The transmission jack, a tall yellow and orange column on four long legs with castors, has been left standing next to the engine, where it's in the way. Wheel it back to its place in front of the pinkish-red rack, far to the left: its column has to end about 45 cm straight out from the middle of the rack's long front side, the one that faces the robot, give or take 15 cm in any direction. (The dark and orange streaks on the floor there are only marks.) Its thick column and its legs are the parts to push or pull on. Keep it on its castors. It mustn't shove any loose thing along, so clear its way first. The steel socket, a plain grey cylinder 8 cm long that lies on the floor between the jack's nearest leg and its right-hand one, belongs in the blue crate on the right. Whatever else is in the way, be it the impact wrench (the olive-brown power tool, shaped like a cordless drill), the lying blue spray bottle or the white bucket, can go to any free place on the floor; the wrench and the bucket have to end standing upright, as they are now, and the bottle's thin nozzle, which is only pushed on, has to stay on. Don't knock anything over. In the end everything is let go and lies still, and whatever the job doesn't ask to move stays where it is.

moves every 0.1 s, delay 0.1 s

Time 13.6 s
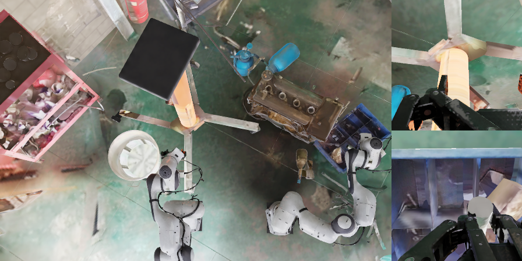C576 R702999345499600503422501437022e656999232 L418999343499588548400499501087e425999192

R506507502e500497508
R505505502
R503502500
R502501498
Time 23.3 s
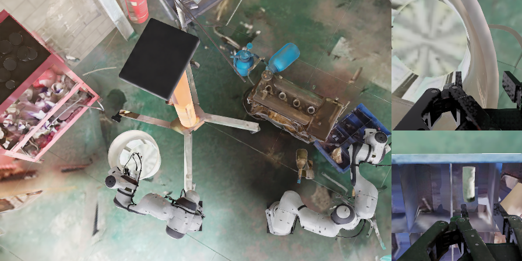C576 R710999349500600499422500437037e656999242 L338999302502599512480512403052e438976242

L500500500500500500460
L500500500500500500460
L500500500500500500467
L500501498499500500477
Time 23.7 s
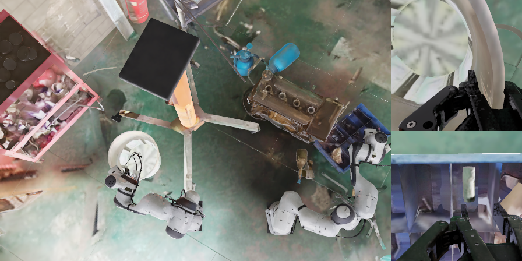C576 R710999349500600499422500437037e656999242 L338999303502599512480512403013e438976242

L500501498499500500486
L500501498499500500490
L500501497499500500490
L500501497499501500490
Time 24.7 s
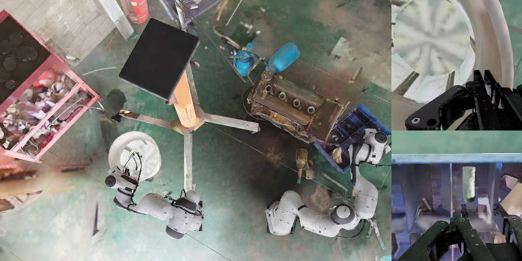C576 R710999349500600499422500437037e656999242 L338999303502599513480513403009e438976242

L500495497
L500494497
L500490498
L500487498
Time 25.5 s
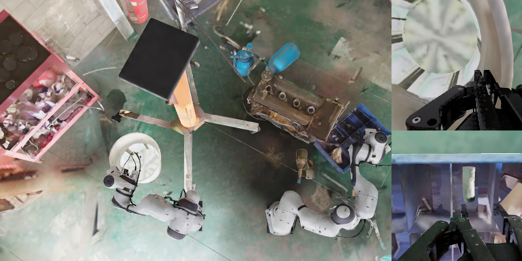C576 R710999349500600499422500437037e656999242 L339999301503599510480511403008e440976241

L499486504
L500492503
L501495503
L500494503
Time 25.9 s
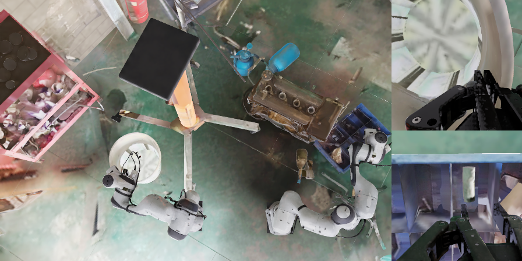C576 R710999349500600499422500437037e656999242 L339999301503599511480511403008e441976241

L499494504
L499494504
L500496503
L501498501
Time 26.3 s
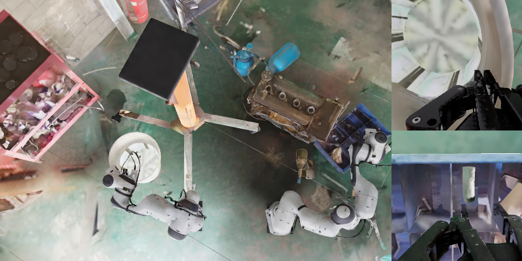C576 R710999349500600499422500437037e656999242 L338999302502599511480512403008e441976241

hold
hold
hold
hold
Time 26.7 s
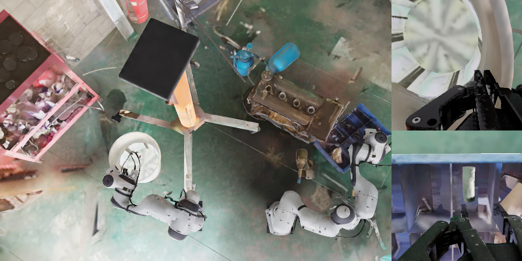C576 R710999349500600499422500437037e656999242 L338999302502599512480512403008e441977241

hold
L497499497500499500492
L494499494501498499492
L488498488501497499492
L485499484501497499492
L480498479502496499492
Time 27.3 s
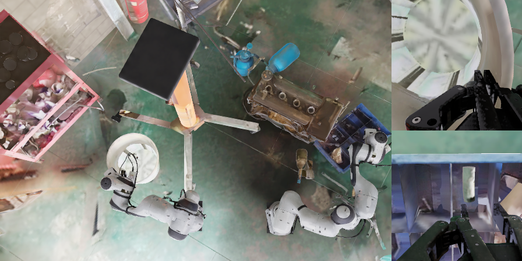C576 R710999349500600499422500437037e656999242 L334999298502599513484513402008e440976241

L478497475502495499492
L477497475502495499492
L478498476501496499492
L478499477502496499492
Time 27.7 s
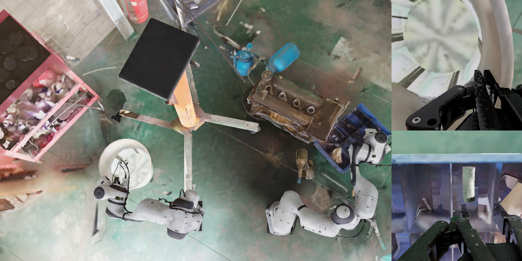C576 R710999349500600499422500437037e656999242 L325999287502599516491516402008e436976242

L478498476502495499492
L478498476502495499492
L478499476501495499492
L478500477501495499492
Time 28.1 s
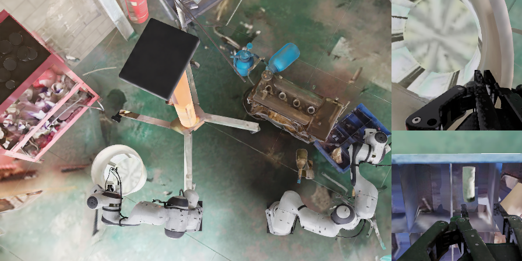C576 R710999349500600499422500437037e656999242 L316999277502598519499519402008e431975244

L477500475501495499492
L478501476501495499492
L478501476500495499492
L478501476500495499492
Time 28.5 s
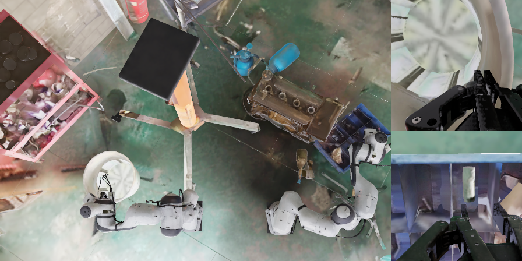C576 R710999349500600499422500437037e656999242 L307999266501598520508520402008e423975247

L478501476500495499492
L477501475500494500492
L478501475500494500492
L478501476500495500492
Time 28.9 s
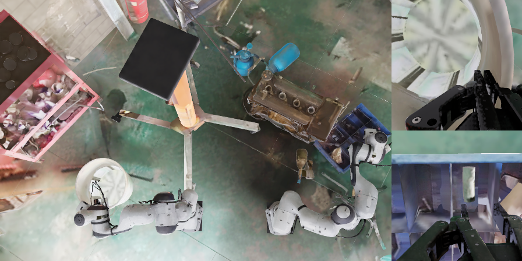C576 R710999349500600499422500437037e656999242 L297999255499598520516520403008e415976249

L478501476500495499492
L478502475500495499492
L477502475500495499492
L478501475500495500492
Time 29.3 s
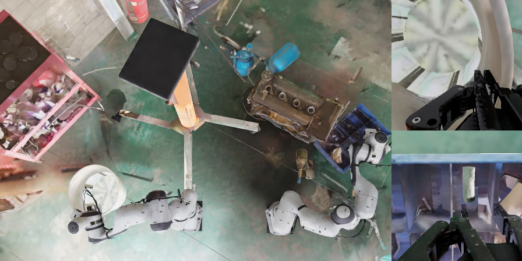C576 R710999349500600499422500437037e656999242 L287999243497598519525519405008e404979252

L478501475500494500492
L478501476501494500492
L478501475500495499492
L478501475500495499492
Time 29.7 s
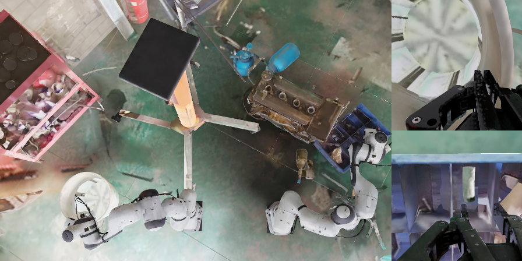C576 R710999349500600499422500437037e656999242 L278999233495598519531520407008e395983253

L478501475500494499492
L478501475500494499492
L479501474500495499492
L477501475500495499492
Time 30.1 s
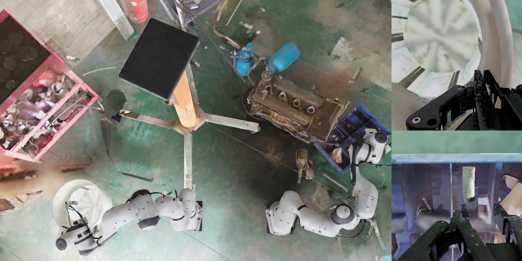C576 R710999349500600499422500437037e656999242 L269999223495598519539519410008e384989253

L478501476500494500492
L480503476500495499492
L482504480500496499492
L489503488
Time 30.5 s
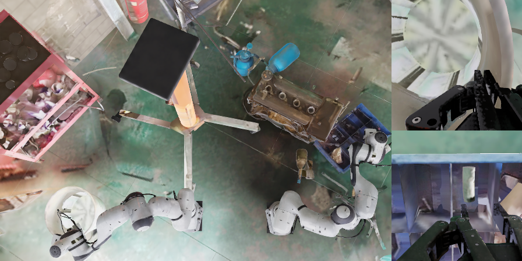C576 R710999349500600499422500437037e656999242 L261999213493598519545520413008e375996250

L491505490500498500492
L493506492
L492507489
L493508490500499499492
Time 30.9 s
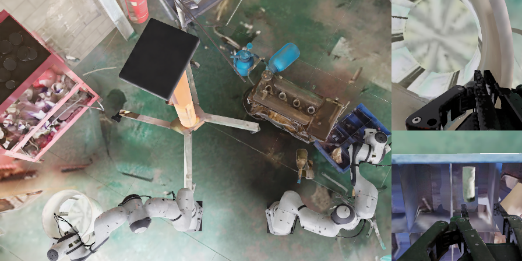C576 R710999349500600499422500437037e656999242 L257999209493598518546520413008e371999248

L495506495
L496505496
L497505494
L499503496
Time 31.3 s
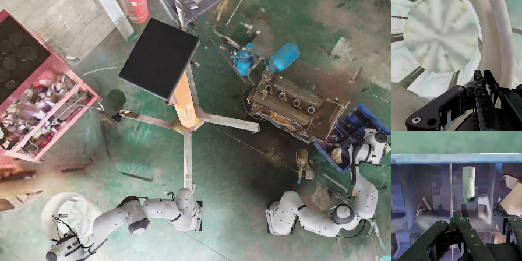C576 R710999349500600499422500437037e656999242 L255999207493598519546520414008e368999246

L498503497
L497504497
L497506495
L499505496
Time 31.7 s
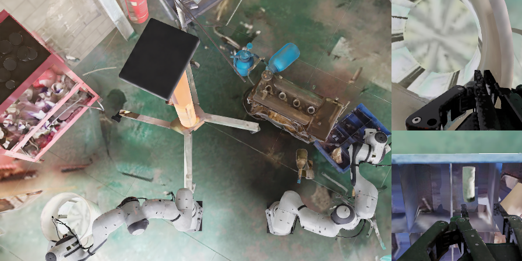C576 R710999349500600499422500437037e656999242 L254999206493598519546520414008e367999245

L500501499
L501500501
L501500500
L502501499
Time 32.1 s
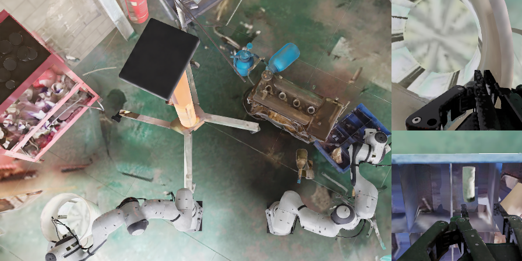C576 R710999349500600499422500437037e656999242 L253999206493598519546520414008e366999244

L502501499
hold
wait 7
L500503500
L499505500
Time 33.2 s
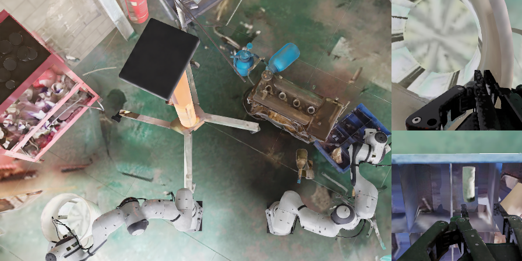C576 R710999349500600499422500437037e656999242 L254999205493598519547520414008e367999244

L499507500
L499506500
L499506500
L499506500
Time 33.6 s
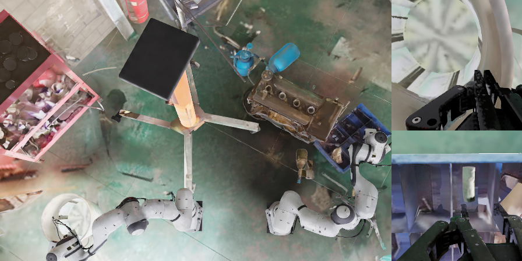C576 R710999349500600499422500437037e656999242 L254999205493598519547519414008e366999245

L499508500
L499509500
L498510501
L498512501
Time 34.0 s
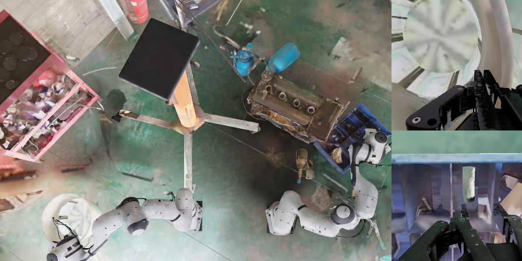C576 R710999349500600499422500437037e656999242 L254999205493598519547520414008e367999245

L498512501
L500500500
hold
hold
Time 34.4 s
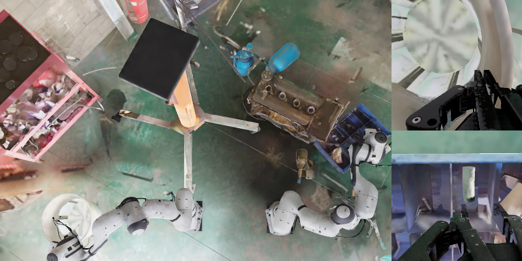C576 R710999349500600499422500437037e656999242 L254999205493598519547520414008e367999245

hold
L500501500500500500540
L500501500500500500540
L500501499500500500540
L501505498500500499539
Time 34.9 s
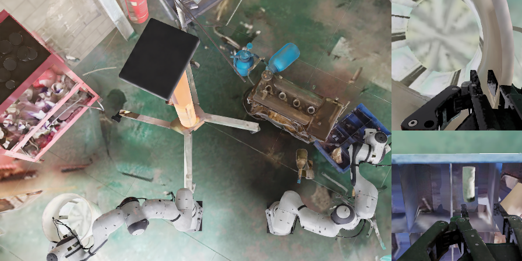C576 R710999349500600499422500437037e656999242 L254999205492598519547521414027e367999245

L500505499499500499530
L500501500499500500521
L500500500500500500512
hold
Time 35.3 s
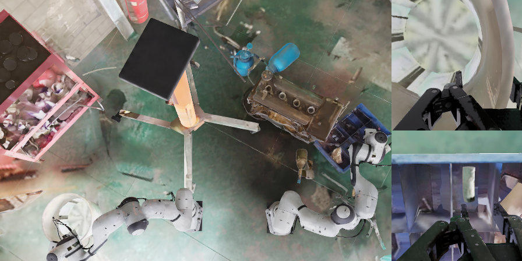C576 R710999349500600499422500437037e656999242 L254999205493598519547520414057e367999245

hold
hold
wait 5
L501490497
L501481496
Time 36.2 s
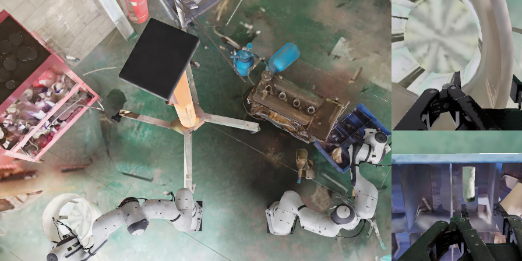C576 R710999349500600499422500437037e656999242 L254999205493598519547520414057e367999244

L503470495
L504467494
L504467493
L504467493
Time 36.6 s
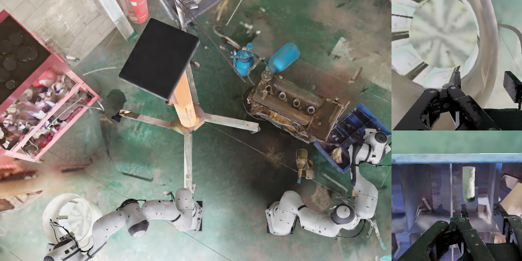C576 R710999349500600499422500437037e656999242 L255999202492598519547521414057e367999241

L502472495
L501477496
L501490497
L500497499
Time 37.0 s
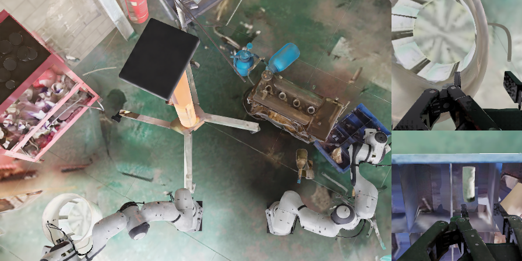C576 R710999349500600499422500437037e656999242 L256999200493598519547520414057e367999238

hold
hold
hold
hold
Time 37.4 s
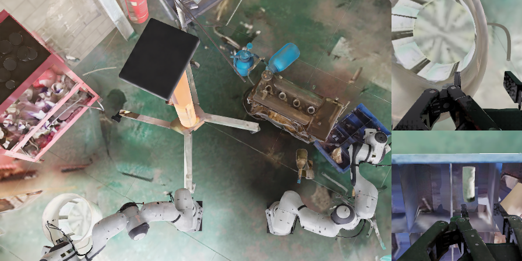C576 R710999349500600499422500437037e656999242 L256999201493598519547520414057e367999239

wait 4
L508501507499502500460
L515502514498504500460
L522503523497506501460
L525504525497507501460
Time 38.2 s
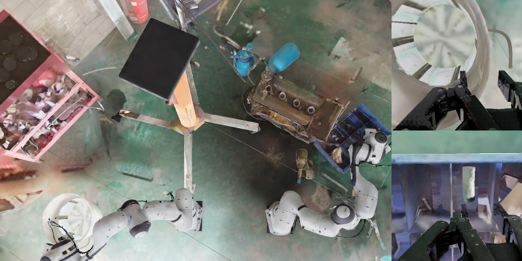C576 R710999349500600499422500437037e656999242 L261999206494598517542518411035e372999243

L522505519498506501465
L521505518498505501474
L523505520498506501484
L526505526498507501493
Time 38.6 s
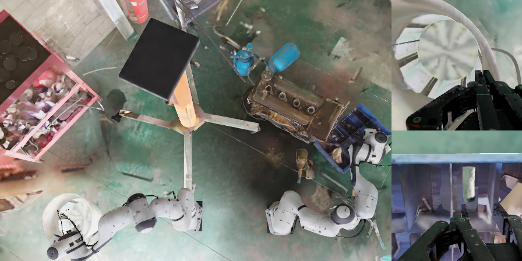C576 R710999349500600499422500437037e656999242 L270999215495599515533516407000e384990249

L518503516498504501500
L517504513498504500500
L520505518498506500500
L526504527498508501500
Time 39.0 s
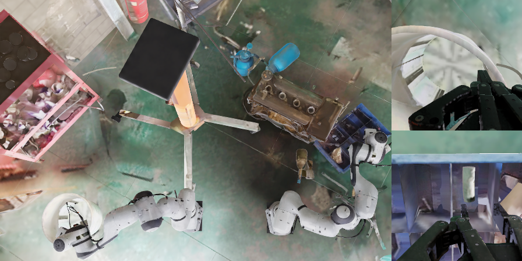C576 R710999349500600499422500437037e656999242 L278999224496599513525514404000e394983251

L519502517499504501500
L518504514498504501500
L519506519498506501500
L526505528498507501500
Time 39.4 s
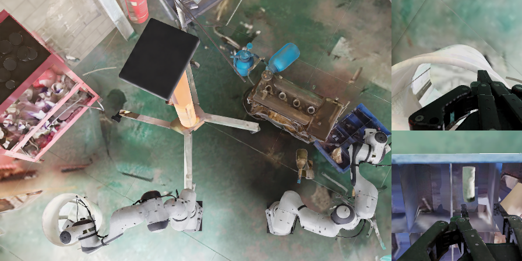C576 R710999349500600499422500437037e656999242 L286999232496599511517512402000e405979251

L519502515499504501500
L517503513498504501500
L519506520498506500500
L526506528498507501500
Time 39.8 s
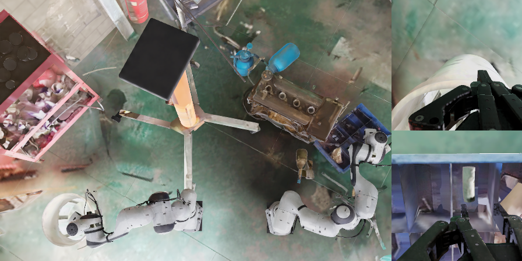C576 R710999349500600499422500437037e656999242 L294999241497600509509509401000e414977249

L517503515498504501500
L517504514498504501500
L520505521498506500500
L526505528498507501500
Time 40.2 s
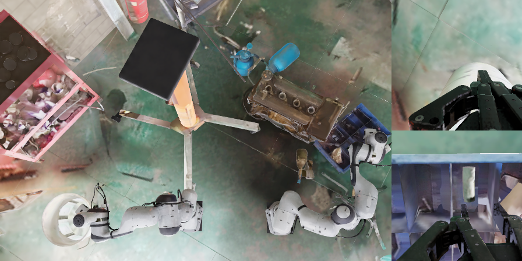C576 R710999349500600499422500437037e656999242 L302999249497600507500507400000e423975246

L518503515499504501500
L517504514499504501500
L519505520498506500500
L526505528498508501500
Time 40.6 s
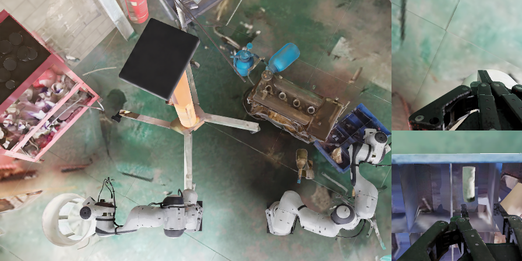C576 R710999349500600499422500437037e656999242 L310999258496600504492504400000e431975244

L517503516499504501500
L517504514499504501500
L520505519498506500500
L527505528498507500500
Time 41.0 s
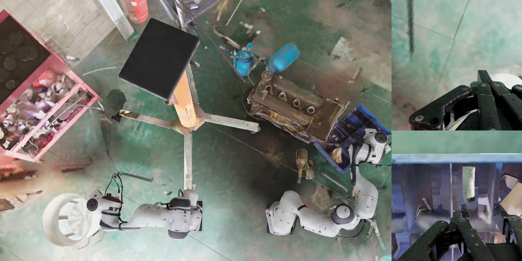C576 R710999349500600499422500437037e656999242 L318999266496600502484502401000e437976242

L517503516499504501500
L516503514499504501500
L520505520498506500500
L527505528498508500500
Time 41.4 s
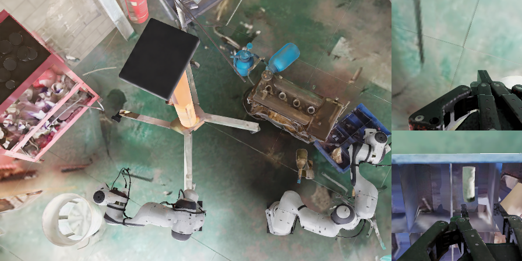C576 R710999349500600499422500437037e656999242 L326999274495600500475499403000e443977240

L518503516499504500500
L517503513499504500500
L521505519498506500500
L527505528498507501500
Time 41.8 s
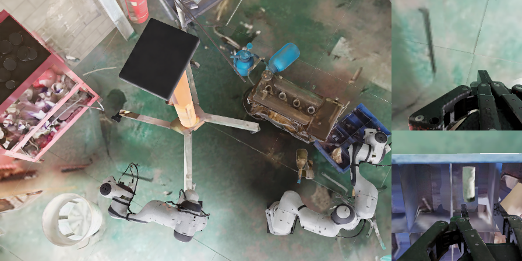C576 R710999349500600499422500437037e656999242 L335999283495600498467497406000e447978238

L517503516499504501500
L516504513499504500500
L521505519498506500500
L528506527498508501500
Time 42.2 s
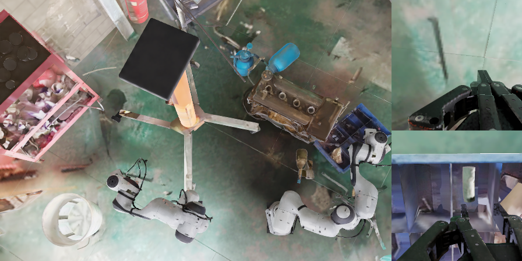C576 R710999349500600499422500437037e656999242 L343999291494600496460494409000e451979237

L519503516499504501500
L517505512499504500500
L522506518498506500500
L530507526498507500500
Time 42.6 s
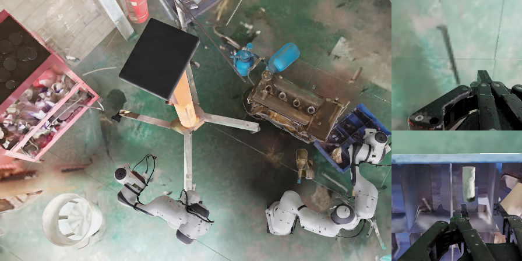C576 R710999349500600499422500437037e656999242 L351999299492599493452490413000e453980235

L520504515499504500500
L518505512499504500500
L523507516498506500500
L532509523498507501500
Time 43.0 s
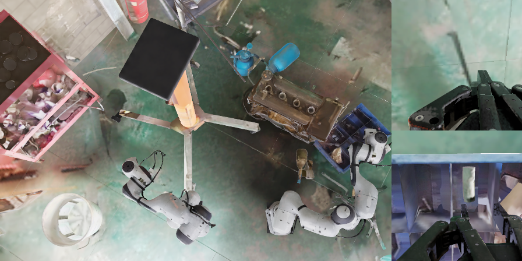C576 R710999349500600499422500437037e656999242 L360999306491599491445487417000e455981233

L520506513499503500500
L519506511499503500500
L524508514498506500500
L533510520497507501500
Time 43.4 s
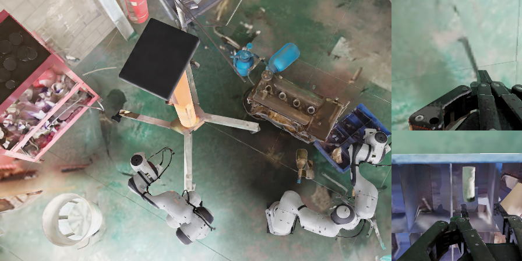C576 R710999349500600499422500437037e656999242 L370999313489599488439484422000e455982232

L521506512498503501500
L519507509498503500500
L525509511498505500500
L534512517497506501500
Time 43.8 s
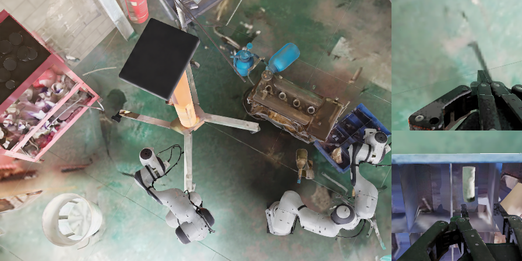C576 R710999349500600499422500437037e656999242 L380999318486598485435480427000e456982232

L522508511498504501500
L519509508498503501500
L525511509498504500500
L535514513497506501500
